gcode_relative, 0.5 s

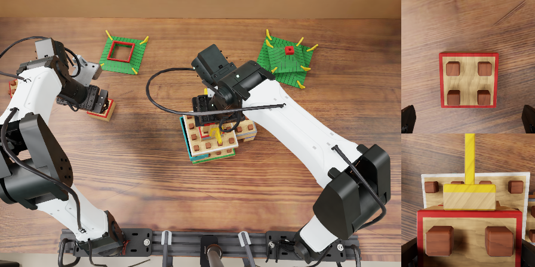R 302 -4 163, 19 19 -96, 21 -97 -15, 63. L 378 342 83, 23 -7 -97, -23 -97 1, 85. Camera -7 14 837, 36 2 -93, 2 -100 -1

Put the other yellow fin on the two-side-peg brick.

T1 G91 G1 X0.5 Y0.0 Z0.5 A0.1 B-0.1 C-0.1 S22.8
T2 G91 G1 X0.0 Y0.0 Z0.0 A0.0 B0.0 C0.0 S85.9
